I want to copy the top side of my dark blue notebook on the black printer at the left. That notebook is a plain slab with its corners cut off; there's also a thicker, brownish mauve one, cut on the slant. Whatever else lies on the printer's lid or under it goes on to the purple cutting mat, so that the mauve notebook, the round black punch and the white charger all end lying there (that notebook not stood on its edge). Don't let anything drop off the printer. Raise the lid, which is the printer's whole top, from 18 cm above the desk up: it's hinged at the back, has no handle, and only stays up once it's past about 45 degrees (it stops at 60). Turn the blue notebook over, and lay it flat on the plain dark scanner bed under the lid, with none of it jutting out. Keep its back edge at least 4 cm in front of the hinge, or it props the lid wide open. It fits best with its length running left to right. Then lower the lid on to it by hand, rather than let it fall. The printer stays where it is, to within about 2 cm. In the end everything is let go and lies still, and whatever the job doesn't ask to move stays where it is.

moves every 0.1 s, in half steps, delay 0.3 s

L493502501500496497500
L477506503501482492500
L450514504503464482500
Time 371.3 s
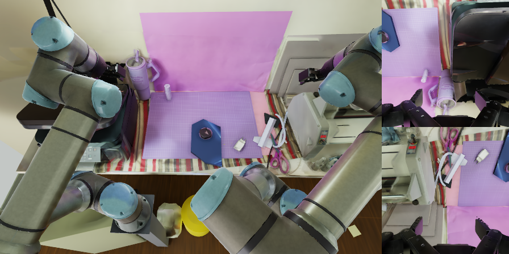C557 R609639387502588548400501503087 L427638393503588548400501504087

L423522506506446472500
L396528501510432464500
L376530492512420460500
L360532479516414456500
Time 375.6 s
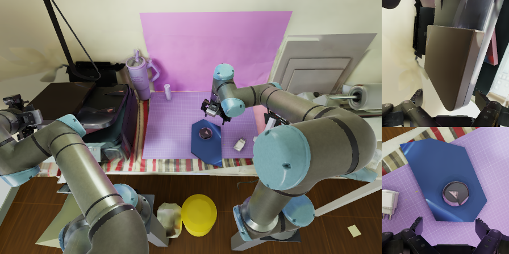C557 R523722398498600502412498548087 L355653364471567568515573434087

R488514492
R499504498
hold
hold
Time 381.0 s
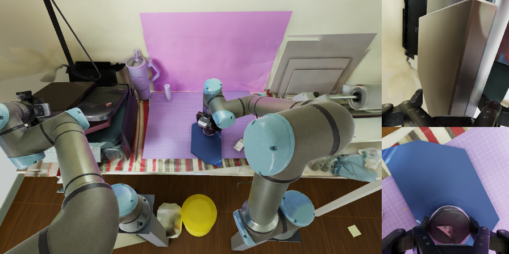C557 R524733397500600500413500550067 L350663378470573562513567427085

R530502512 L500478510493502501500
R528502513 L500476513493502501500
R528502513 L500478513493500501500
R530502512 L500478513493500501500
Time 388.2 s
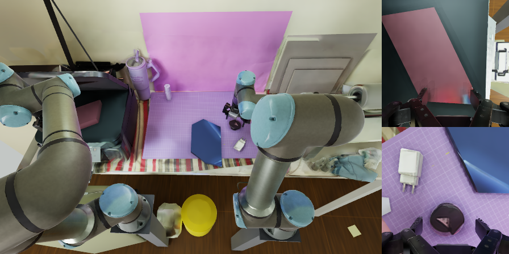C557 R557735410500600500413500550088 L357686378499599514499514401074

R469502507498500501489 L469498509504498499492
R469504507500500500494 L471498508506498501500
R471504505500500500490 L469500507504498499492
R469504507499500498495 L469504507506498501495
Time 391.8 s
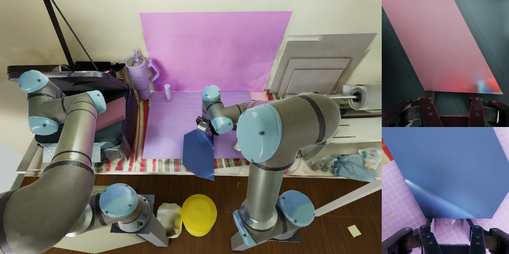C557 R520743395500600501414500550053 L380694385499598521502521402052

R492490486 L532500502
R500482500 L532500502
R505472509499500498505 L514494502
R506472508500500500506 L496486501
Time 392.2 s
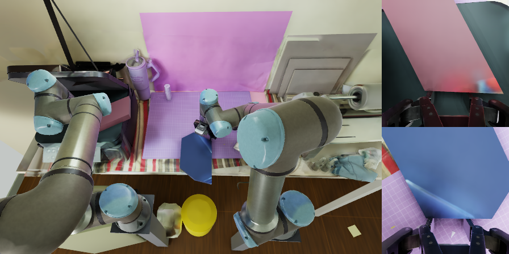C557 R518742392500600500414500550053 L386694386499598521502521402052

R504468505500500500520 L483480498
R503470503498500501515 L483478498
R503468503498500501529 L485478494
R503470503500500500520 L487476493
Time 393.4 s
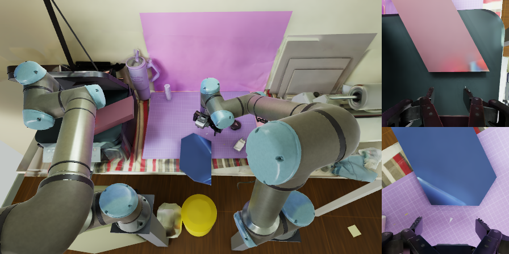C557 R519728393500600500413500550088 L381683383500598521502521402052

R500500500
hold
hold
hold
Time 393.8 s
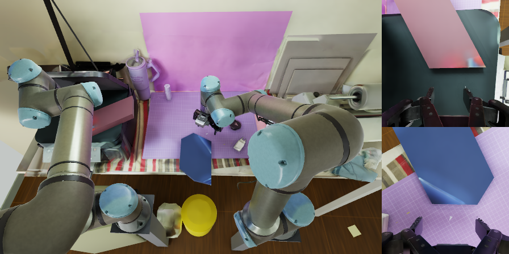C557 R519726393500600500413500550088 L380682382500598521502521402052

R499502498498498501500
R491506492493494503500
R481512482485486510500
R470518473476478514500
R463518463471472521500
R454516455466468528500
R446508451463468534500
R438500452461466541500
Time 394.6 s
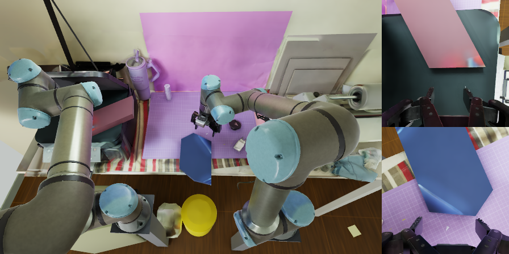C557 R514729388493599486408499539088 L380682382500598521502521402052

R432488454461468547500
R429478459463472553500
R427466469465478559500
R428458484470484562500
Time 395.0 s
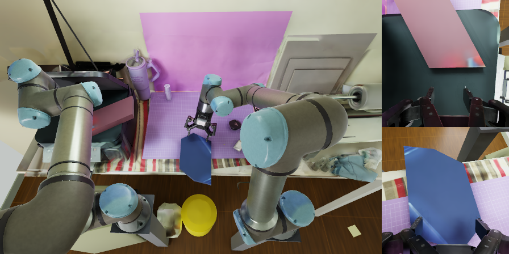C557 R503729379475588460404482521088 L380682382500598521502521402052

R429450498474492564500
R433446513480498562500
R437444527483506559500
R443448541490510554500
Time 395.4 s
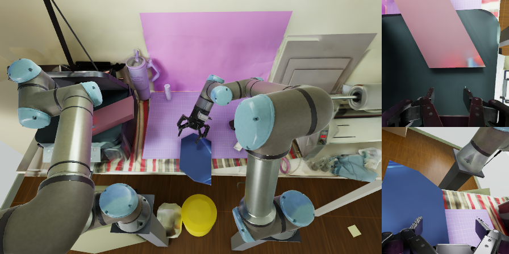C557 R490721375451563440415450517088 L380682382500598521502521402052

R452454549493514549500
R460460553495516542500
R467468552498518535500
R475476548498516527500
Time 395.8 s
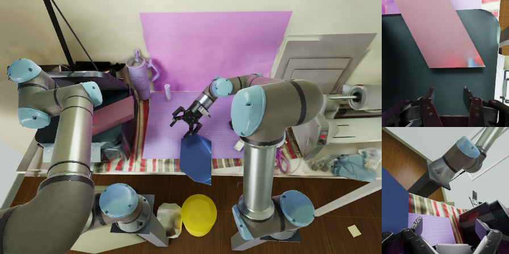C557 R479711382429536439439425526088 L380682382500598521502521402052

R483484537499512518500
R492490525500508510500
R498498510501504504500
R500500503
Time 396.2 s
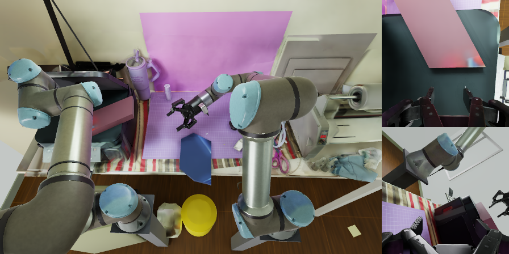C557 R473706391418520447458415532088 L380682382500598521502521402052

hold
hold
hold
R496498498
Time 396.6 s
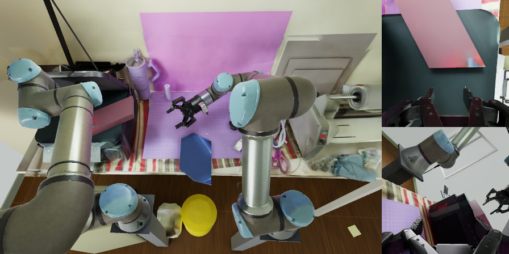C557 R473705392417520448460414532088 L380682382500598521502521402052

R489490499499502506500
R475478497502504512500
R462466497504506517500
R452458498503508520500
R444450501505510522500
R437448504506514523500
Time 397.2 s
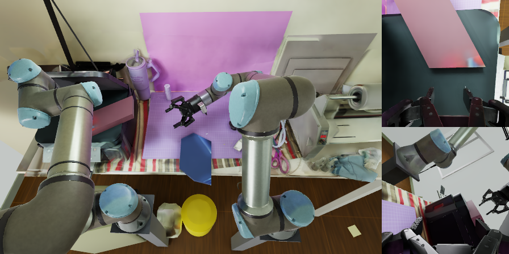C557 R470702392415515450466412532088 L380682382500598521502521402052

R431450507510518522500
R429452511511522520500
R429458513514524514500
R430464515516524510500
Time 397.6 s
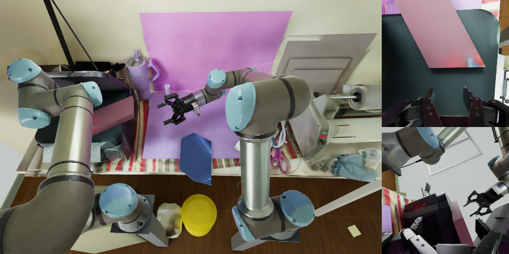C557 R459693392409504458482407531088 L380682382500598521502521402052

R433472513518526506500
R438480512520526499500
R442492513522526492500
R449506510522522490500
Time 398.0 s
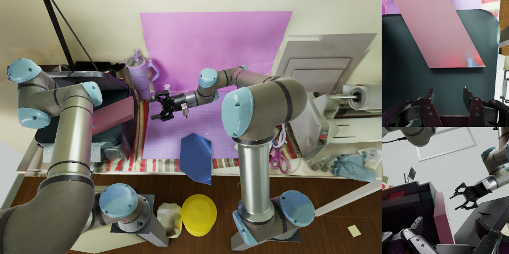C557 R446686395404499473494403525088 L380682382500598521502521402052

R455512505520518487500
R464516500520514484500
R472518497519512482500
R479518496519510482500
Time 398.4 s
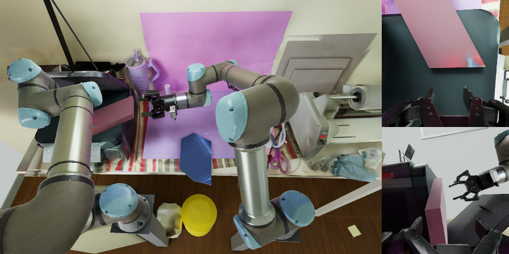C557 R436686397401507489491401512088 L380682382500598521502521402052

R485516494516506485500
R488510494511504488500
R493508495507502492500
R496504498
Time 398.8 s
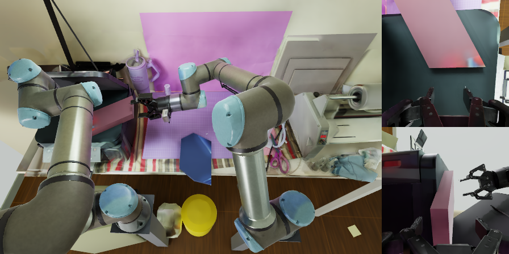C557 R432689397402520497480402502088 L380682382500598521502521402052

hold
hold
hold
hold
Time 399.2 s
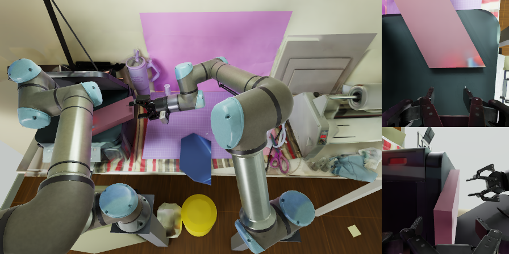C557 R432690396403523499477403499088 L380682382500598521502521402052

R488500497
R478500498
R470500498
R469500499
R469500499
R469500499
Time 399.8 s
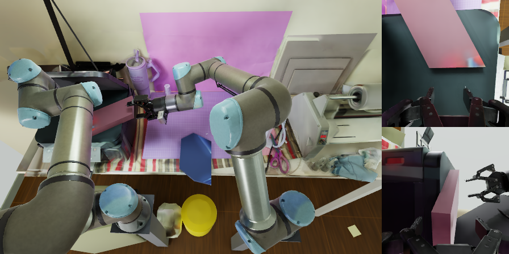C557 R428690396403523498477403499088 L380682382500598521502521402052

R470500498
R470500498
R489500499499500506483
R506500501500500510483
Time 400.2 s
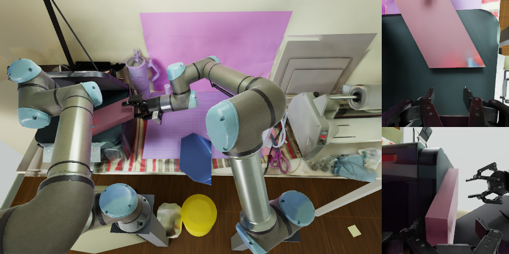C557 R422690396403523498477403499088 L380682382500598521502521402052

R520498499500500513467
R520492502500500513482
R518492501500500513460
R516494500500500513460
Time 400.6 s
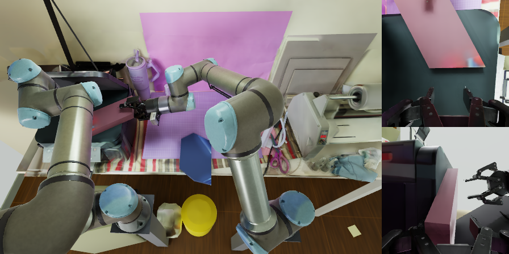C557 R422690395402518498482402499071 L380682382500598521502521402052

R508482501500500510460
R504472502500500510463
R501460502502500509463
R503462500499500508463
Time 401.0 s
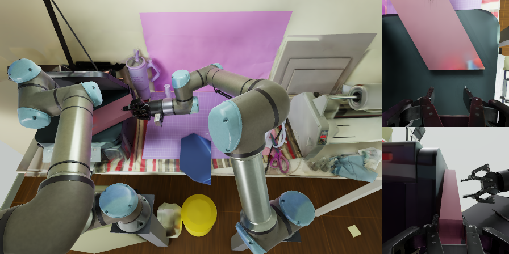C557 R425689395401510498490401500037 L380682382500598521502521402052

R503462500501500507490
R503462500501500507490
R503472500
R502486499
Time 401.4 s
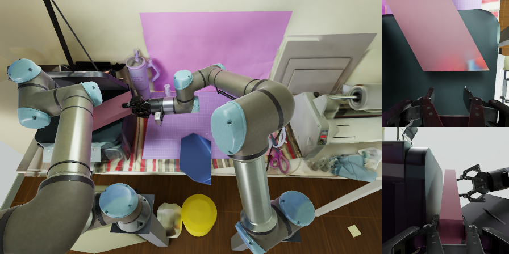C557 R425684396400506498494400500037 L380682382500598521502521402052

R501496502
R501496502
R501494502
R501496502
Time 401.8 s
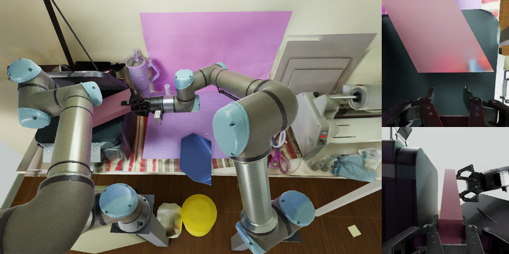C557 R425681396400504498496400500037 L380682382500598521502521402052

R500496500
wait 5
R524504511498504501490
R584514541497514500490
R656528567496526498490
R696536571495534497490
R688536552494532499490
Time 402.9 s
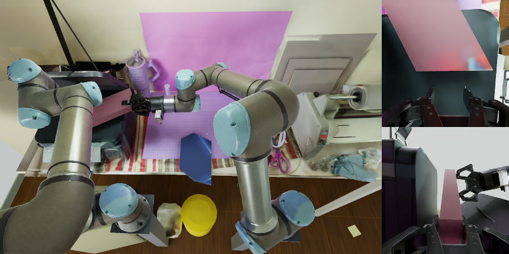C557 R430681398400504501496400501037 L380682382500598521502521402052

R631526529497522500490
R563512511497510500490
R515504503
hold
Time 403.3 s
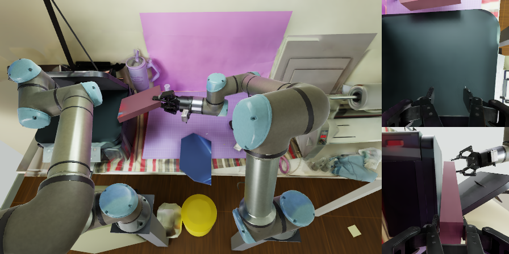C557 R462687408402505520496400504037 L380682382500598521502521402052

hold
hold
R513524513500508497490
R545578541498526491490
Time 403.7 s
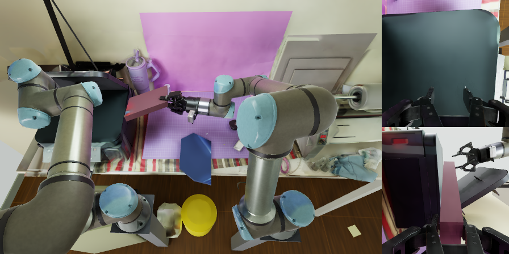C557 R464688409403505522495400505037 L380682382500598521502521402052

R589648567495546481490
R623690570492558473490
R631684551492554471490
R600632525494538477490
R549564510496518488490
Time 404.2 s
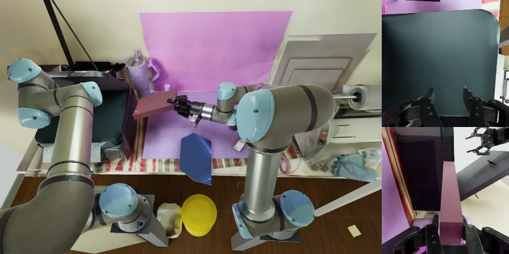C557 R478709419411515543487401509037 L380682382500598521502521402052

R511518501
R502504499
R500504497
R500504497
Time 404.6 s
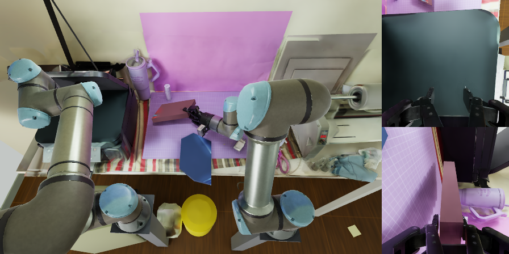C557 R490725422422525557480403515037 L380682382500598521502521402052

R499504498
hold
hold
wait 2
R502510499501500502490
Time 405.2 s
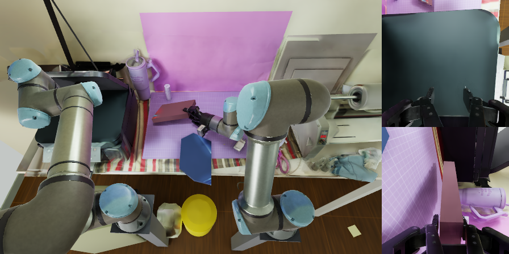C557 R490725422422525557480403515037 L380682382500598521502521402052

R503522497503500503490
R502526496
R502522499
R500516500495500494514
R500514500490500488512
R501512502489500483515
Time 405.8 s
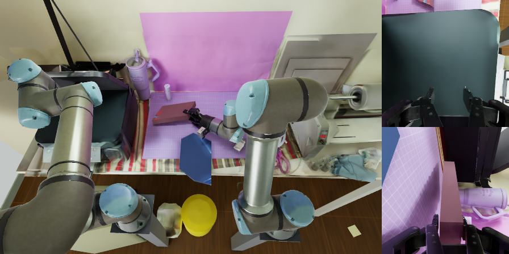C557 R490729422421524557481403514037 L380682382500598521502521402052

R501512502489500483510
R501510502489500483505
R500512500489500483500
R508508494492500491500
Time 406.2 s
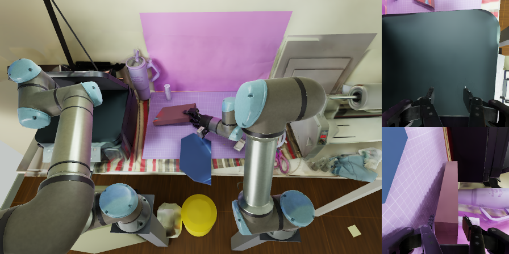C557 R490732421424534555472406520052 L380682382500598521502521402052

R516504487
R523500484
R523496484
R515496490
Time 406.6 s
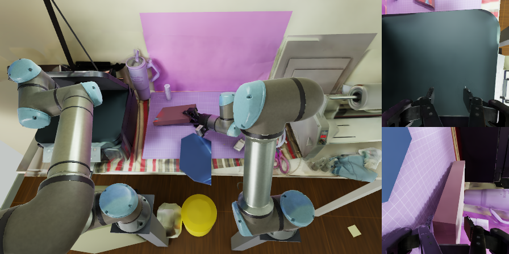C557 R492734420427542553466409525055 L380682382500598521502521402052

R514496492
R515498493
R517498492
R515490490
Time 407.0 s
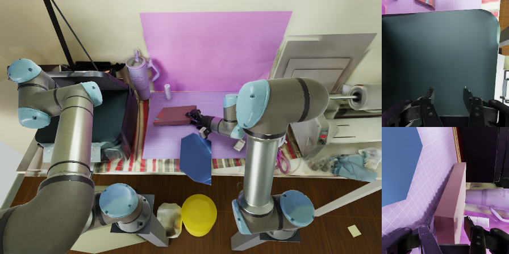C557 R494734418427542553466409525055 L380682382500598521502521402052

R518484488
R522480485500500500493
R522480485500500500493
R522478485500500500490
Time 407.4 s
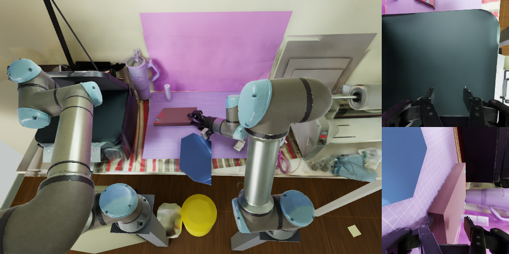C557 R497733416427542553466409525055 L380682382500598521502521402052

R522480485
R514486492
R505494496
hold
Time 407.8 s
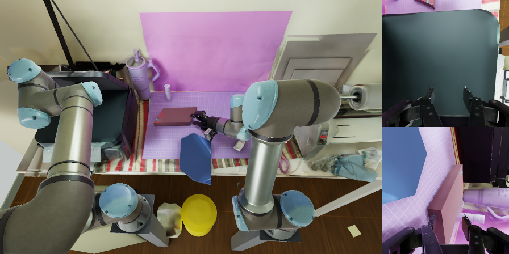C557 R501729414427542553466409525044 L380682382500598521502521402052

hold
R494496492
R477488468496502498500
R454478429492504493500
R437466392489506493500
R432460357489510493500
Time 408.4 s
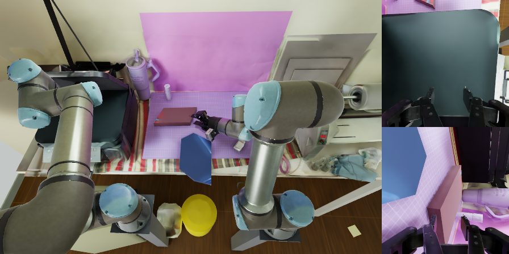C557 R499728410427544553465410526044 L380682382500598521502521402052

R441454330489512496500
R457452309489516496500
R484450300492516499500
R510452302494518502500
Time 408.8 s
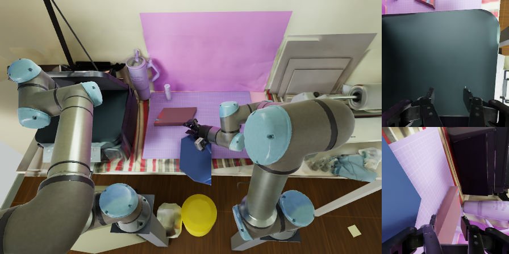C557 R489722387432549554464413534044 L380682382500598521502521402052

R536456315498518507500
R554464337500518510500
R565470363502516512500
R565478392500512510500
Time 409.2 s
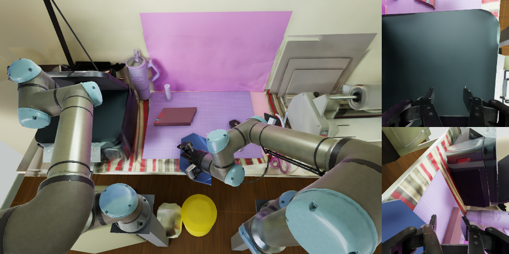C557 R490712347438551560470414541044 L380682382500598521502521402052

R556484422500508510500
R538492454501506507500
R518496481
R505500496
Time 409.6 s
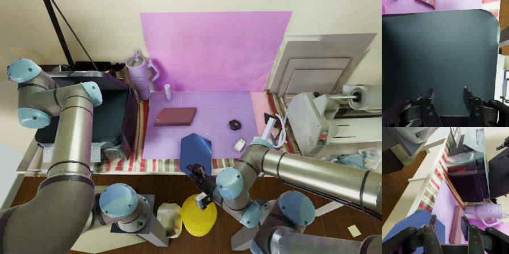C557 R500708330440547565478412543044 L380682382500598521502521402052

hold
hold
hold
hold
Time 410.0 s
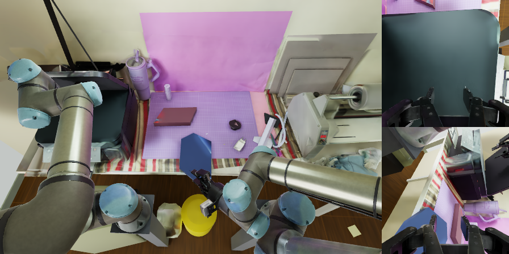C557 R502708327440545566480412543044 L380682382500598521502521402052

R501506502
R502520506497506497500
R506544513498514494500
R511564517498522491500
R515578516502526490500
R522584511505528491500
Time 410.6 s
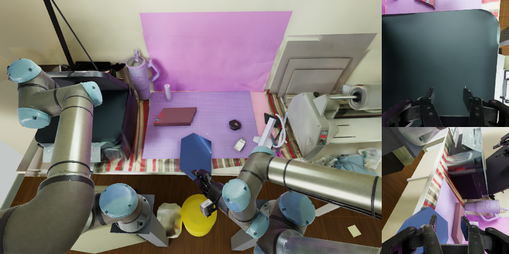C557 R503711328443547567480413544044 L380682382500598521502521402052

R529588505509528492500
R537582498512526496500
R541572493515522496500
R544558491515520496500
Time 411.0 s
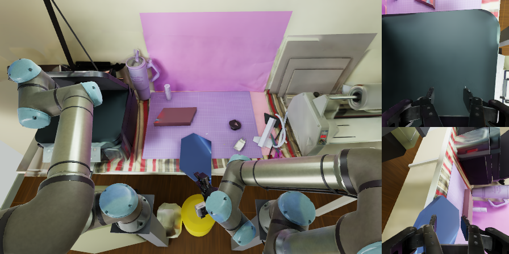C557 R507726331458548577483412545044 L380682382500598521502521402052

R538544490513514497500
R523526494510510500500
R510510497
hold
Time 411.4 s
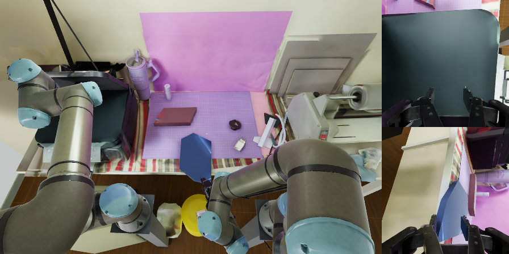C557 R514737329470541586487409539044 L380682382500598521502521402052

hold
hold
hold
R495504509
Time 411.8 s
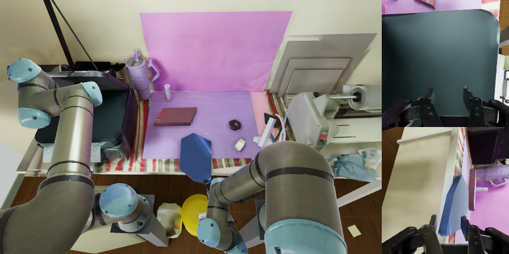C557 R516739329472539588488408537044 L380682382500598521502521402052

R492510519
R490512526
R493514526
R493510526
R494506528
R493502526
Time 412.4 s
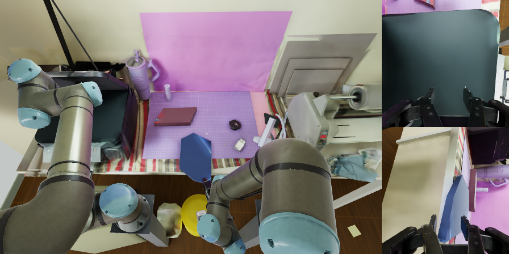C557 R514740333471539588488408537044 L380682382500598521502521402052

R491500527
R495500519500500500488
R497498512500500500488
R500492503504500502465
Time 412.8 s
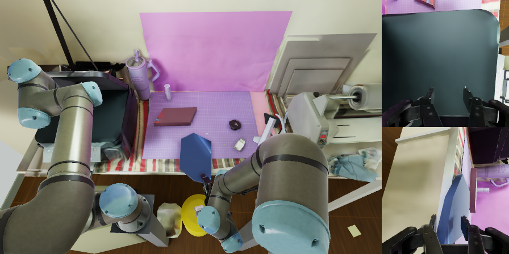C557 R512741338472539588488408537044 L380682382500598521502521402052

R502486499511500504476
R503476495521500507469
R505474493526500507475
R504472492528500506477
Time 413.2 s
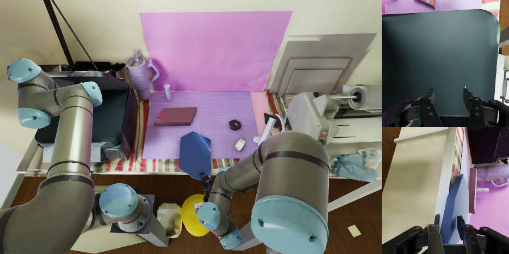C557 R512739339471536589489407534025 L380682382500598521502521402052

R505472493525500506480
R503470495519500505481
R505470496517500505483
R502468499514500504484
